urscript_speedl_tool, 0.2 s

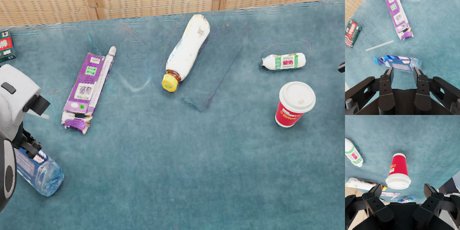R 398 726 464, -69 72 -6, 10 0 -100, 85. L -288 644 303, -11 94 32, 80 28 -53, 40. Camera 897, 0 88 47, 100 0 0

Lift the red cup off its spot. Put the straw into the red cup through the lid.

speedl(in_tool([0.034, -0.005, 0.086, -0.02, -0.27, 0.00]), a=5) # right
rq_move(0) # right
speedl(in_tool([0.030, -0.014, 0.043, 0.17, 0.04, -0.43]), a=5) # left
rq_move(135) # left
